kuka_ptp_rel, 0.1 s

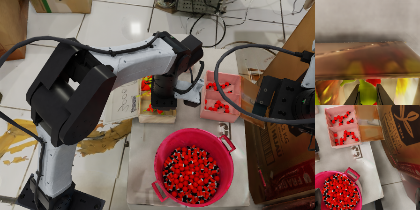R joints 15 78 98 -85 6 15, 271 -175 298, 42 0 -91, -2 -100 -1, 98. L joints -26 115 84 -59 0 47, 332 69 41, -1 1 -100, -95 -30 1, 16. Camera 4 0 713, 43 11 -90, 32 -95 4

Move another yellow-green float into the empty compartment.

L: PTP_REL {A1 0.01, A2 -0.07, A3 -0.10, A4 0.02, A5 0.00, A6 0.01}
L: GRIP(11.6)
